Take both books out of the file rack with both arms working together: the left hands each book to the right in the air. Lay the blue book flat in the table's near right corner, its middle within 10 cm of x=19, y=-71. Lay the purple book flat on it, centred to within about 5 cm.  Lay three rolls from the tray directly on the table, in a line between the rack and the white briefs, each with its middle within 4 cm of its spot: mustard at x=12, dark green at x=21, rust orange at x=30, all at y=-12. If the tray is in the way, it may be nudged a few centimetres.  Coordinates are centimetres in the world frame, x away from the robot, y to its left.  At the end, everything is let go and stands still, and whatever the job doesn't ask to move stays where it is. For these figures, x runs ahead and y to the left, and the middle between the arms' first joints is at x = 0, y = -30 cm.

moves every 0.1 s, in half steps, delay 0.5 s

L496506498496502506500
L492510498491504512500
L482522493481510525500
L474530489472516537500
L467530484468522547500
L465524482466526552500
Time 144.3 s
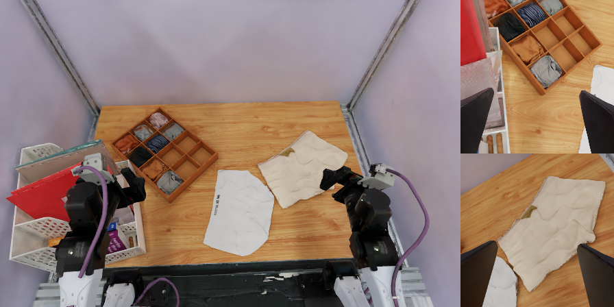C559 R585685340512525596591537479088 L431678332499541591597478511087

L465520478466532552495
L465520476463534554495
L461518472462538552493
L461514470462540550500
L461512470460544548495
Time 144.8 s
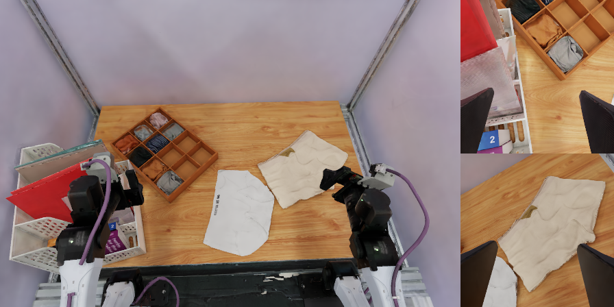C559 R585685340512525596591537479088 L426687331496557582600497507087

L461512468458544546500
L464510466458548542500
L466508466458550540500
L468504464458552536500
L470500467456554532500
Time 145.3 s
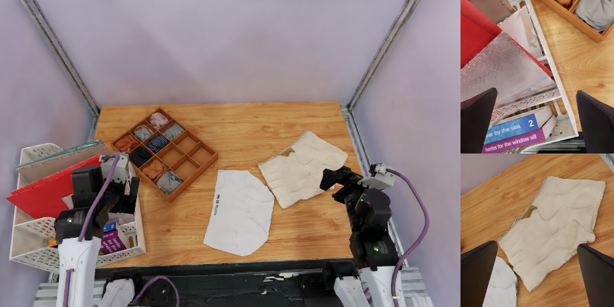C559 R585685340512525596591537479088 L420694327494576565596522483079

L470498465455556530500
L470498465455556526500
L474498463453558522500
L476498463453560518500
L478494463453562514500
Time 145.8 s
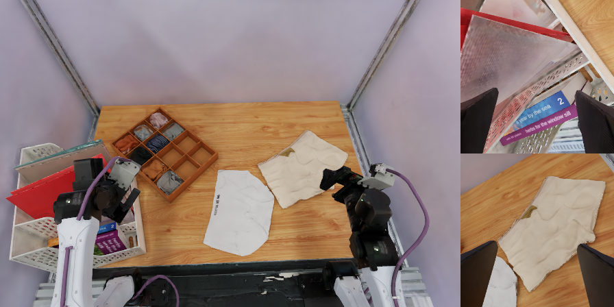C559 R585685340512525596591537479088 L415698323492589544581532451077

L480492463451562510500
L484494463454560508500
L486496463456558506500
L490508467464546504500
L491514472472534503500
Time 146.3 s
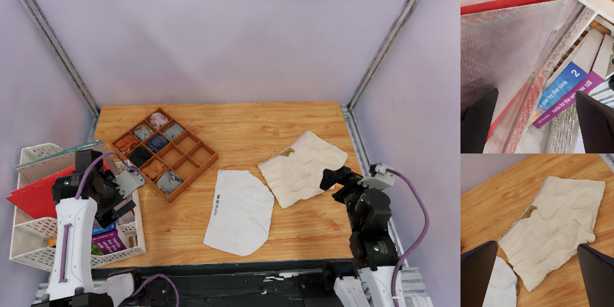C559 R585685340512525596591537479088 L410699319491597521557522421077

L495514478482522501500
L497518478486514499500
L499514480488508499500
L501508486492506500500
L500502490494504500500
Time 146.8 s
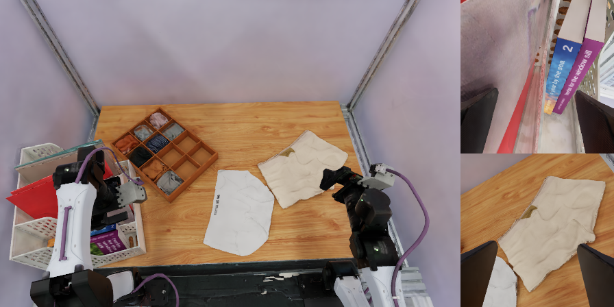C559 R585685340512525596591537479088 L407701316491600503531505405077

L500502490494504500500
L501502488494504500500
L501502488494504500500
L503502488494504498500
L502500490
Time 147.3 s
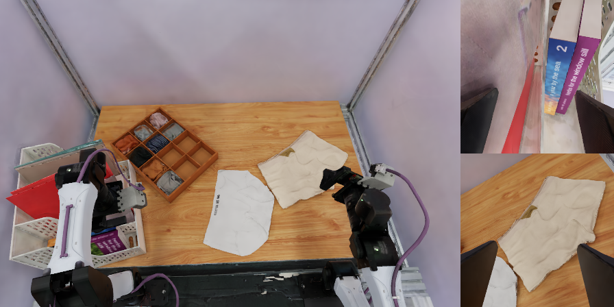C559 R585685340512525596591537479088 L407703315491600499527502404077

L502500490
L502500492
L502500492
L502500496
hold
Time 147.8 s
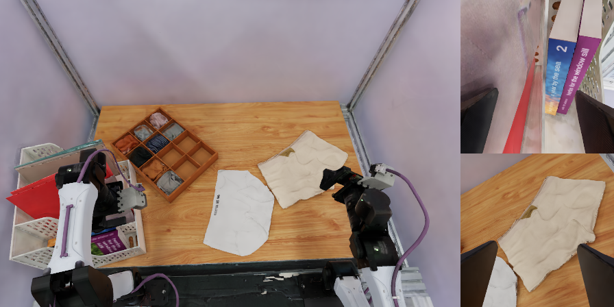C559 R585685340512525596591537479088 L407703315491600499525501403077

hold
hold
hold
L500508500
L500518500
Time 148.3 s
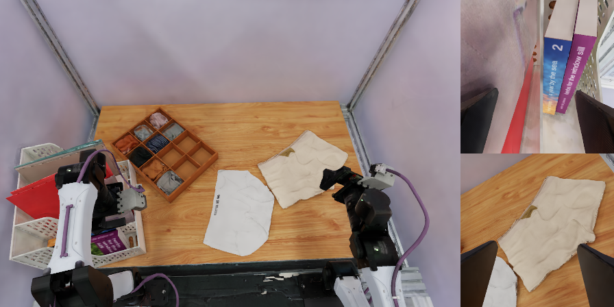C559 R585685340512525596591537479088 L407703314491600497525499403077

L498536498
L498546500
L498544508508500502500
L497536514512502503500
L500520510514502503500
L502516502512502503500
L504518492508502500500
L507520484
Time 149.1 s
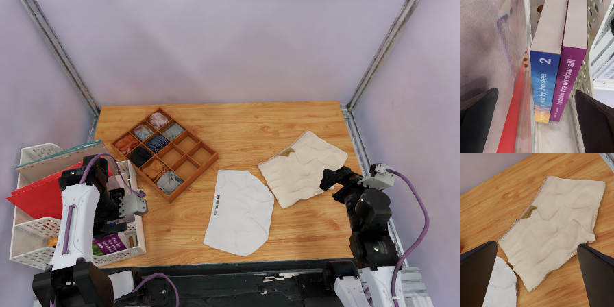C559 R585685340512525596591537479088 L407709311493599492525494403077

L509520476
L511522471
L509510472
L509498476494502498500
L504480492490502504492
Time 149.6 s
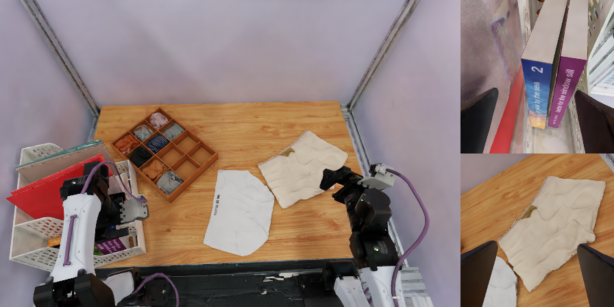C559 R585685340512525596591537479088 L407711308491600498525500403077

L500464506490502508492
L493462518487500515477
L489468526487498519483
L487480523487498521488
L485484519489496522500
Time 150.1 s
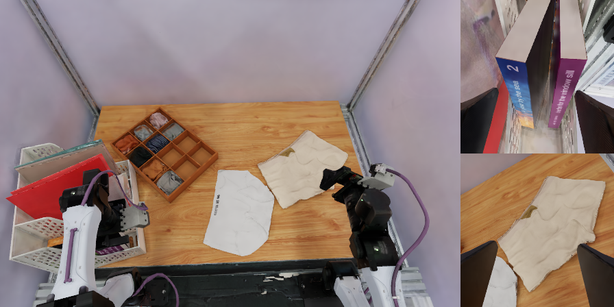C559 R585685340512525596591537479088 L408711304491600498525500403076

L485482519493496520500
L487486517497496518500
L489494514499496514500
L491496512501498512500
L492496510502498510500
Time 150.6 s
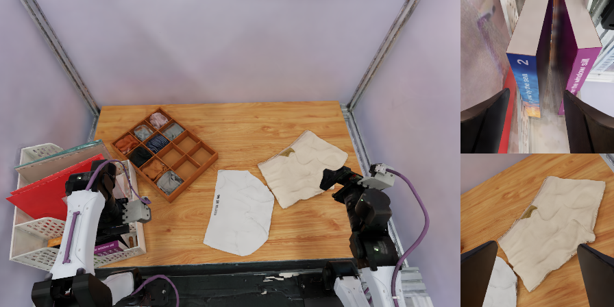C559 R585685340512525596591537479088 L408708307485598487523491403052

L494496510504498508500
L496496510504498506500
L496496510504500506500
L496496510504500506500
L496496510504500506500
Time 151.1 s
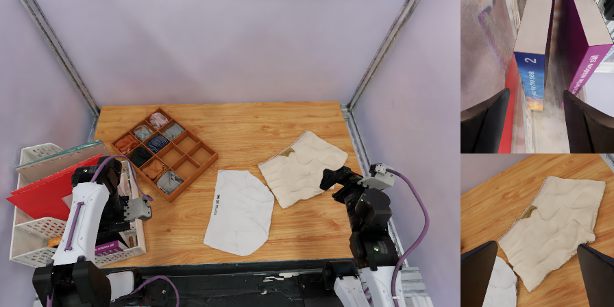C559 R585685340512525596591537479088 L407708308480597484524489404052

L498498508
L498498506
L500498506
hold
hold
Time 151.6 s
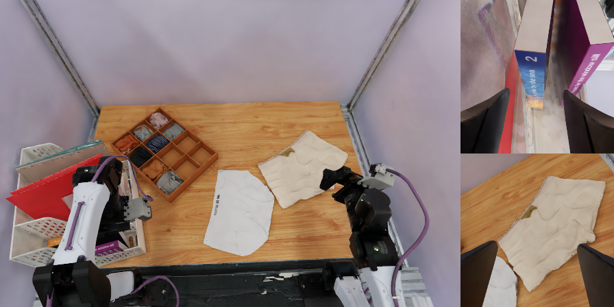C559 R585685340512525596591537479088 L407707308478596484524489404052

hold
hold
hold
L500506502
L500514504
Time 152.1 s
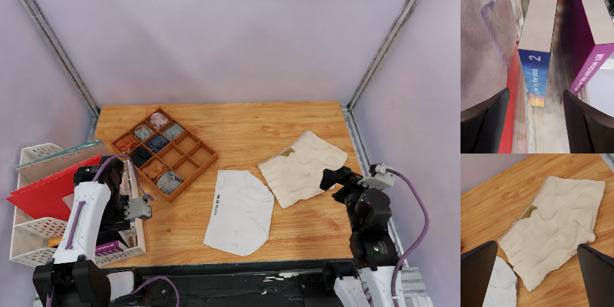C559 R585685340512525596591537479088 L407707309477596484525490404052

L498528500
L498542494
L498540490
L497538486496500498492
L495532486498500498492
L495536480498500498494
L497532480
L495526482
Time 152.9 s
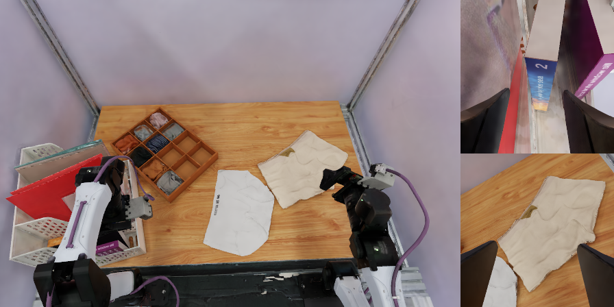C559 R585685340512525596591537479088 L406710310477596486525492404052

L495522484
L495522484
L497524482
L497518484498502498460
L497514486498502498460
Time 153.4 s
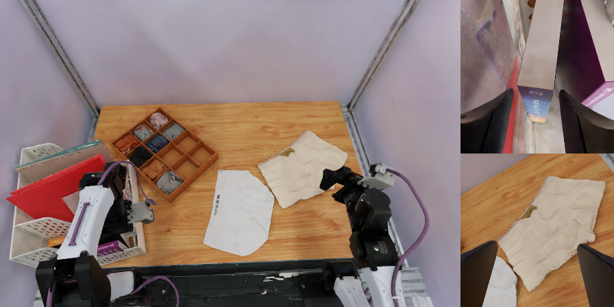C559 R585685340512525596591537479088 L406715308477596484525491404045

L497508488498502500469
L499510488498502500472
L499510488498502498472
L496510490498502498472
L498510490
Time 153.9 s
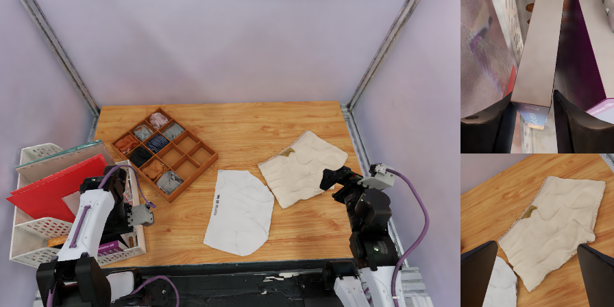C559 R585685340512525596591537479088 L406718307477596485525491404030

L498510494
L500510496
L500510500
L500510502
L500508504
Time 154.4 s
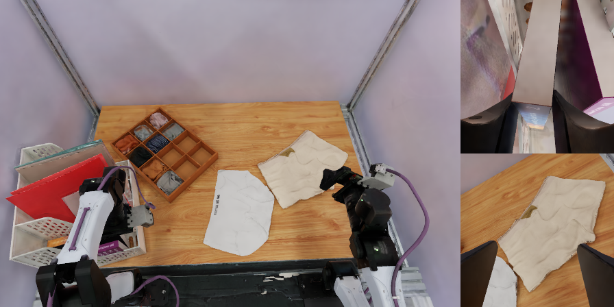C559 R585685340512525596591537479088 L406718306477596486525492404028

L500508504
L500508506
L500508504
L500508504
L500508504
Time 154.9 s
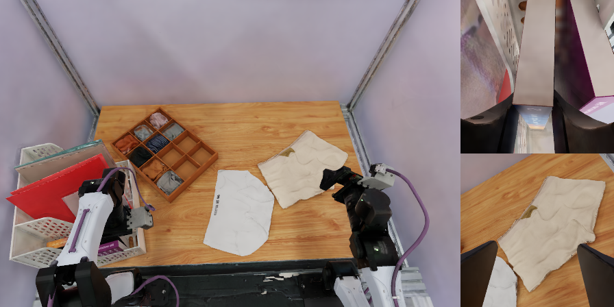C559 R585685340512525596591537479088 L406718305477596484525490404027

L500508504
L500508504
L500500500504500500490
L502492496
R492500498502494498500 L504470492512500503490
R484498495502486498500 L507448488516500505490
R467498488506470494500 L509420484524500507490
R451496484508454490500 L507396476528498511490
R437496479511442488500 L509368472534496510490
R425492478513432487500 L510350466538492508490
R415488478517426485493 L520358467540490496490
R411490476517422485493 L530378467537490484490
R409484474521420485491 L557412483534490468490
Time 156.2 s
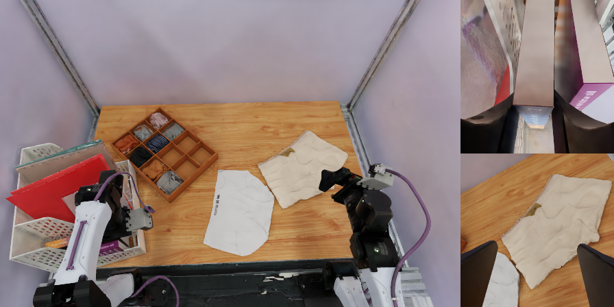C559 R583686339506524597592537485088 L407713304476597494524500403026

R409478472523420485500 L580438498530492453490
R411480474523420485494 L603436519531496445490
R413484472521422485500 L617426533535500442490
R417484470523422485493 L624402546537502442490
R417478468525422485500 L624392554537502440490
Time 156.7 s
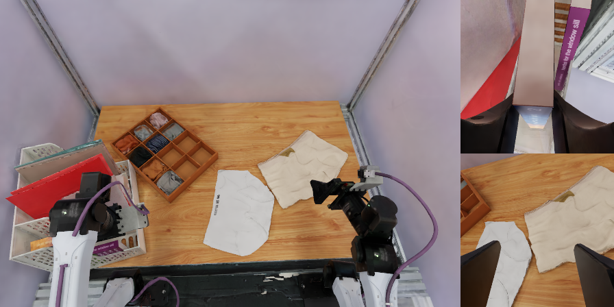C559 R570686335469520593592532524080 L411689300480596521526526407026

R415472466529422487500 L628398552529504437490
R416466464531422487500 L632408548525508433490
R420458464533422488500 L640434547517514431490
R424456464533424490500 L646446545515518427490
R426462462531424489500 L650456543514522423490
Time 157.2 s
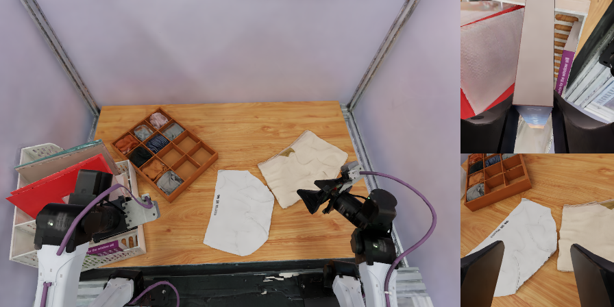C559 R559686332437518576577526558072 L428679304506593535530532410026

R428474459526424491500 L652468543510526420490
R428482457522426491500 L652480537504530420490
R430484455520430493500 L653478533504532418490
R432488457518440495500 L651472527506536416490
R436490459514448497500 L649466525506538414490
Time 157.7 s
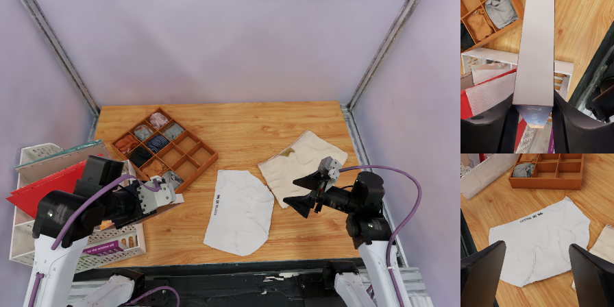C559 R543684328410517539542513590070 L450671311541583538533525409026

R449494468510464498500 L641456519508540416490
R461492474508474500500 L635448514508540416490
R479488481506486502500 L616440509509538426490
R487484487506490504500 L596434506509534436490
R492484494504494504500 L570426503512526451490
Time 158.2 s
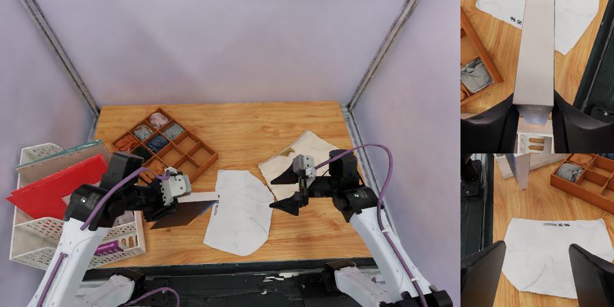C559 R529684324403522504505504600070 L469682316570567524528505404026

R494484494504494504500 L552426498514522461490
R494484494504494504500 L540430494513520469490
R494486494504494504500 L533436490511518472490
R494486494504494504500 L531440487509518476490
R494486494504494504500 L529444487509516478490
